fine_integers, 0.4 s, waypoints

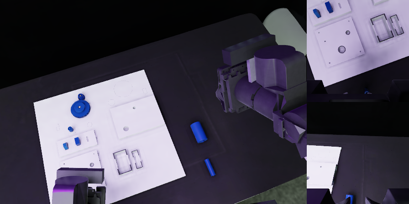R 340 -248 230, 76 1 -65, 0 -100 0, 28. L 224 153 83, 36 -13 -92, -41 -91 -4, 37. Camera 157 10 761, 39 -16 -91, -40 -92 -1
33952,-24826,22998,-28452,-33,-13169,2793,22366,15286,8303,29629,-6531,6017,3745

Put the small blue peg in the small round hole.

33951,-24823,23002,-28443,-53,-13188,2794,19159,14557,5755,29007,-7362,5585,3838
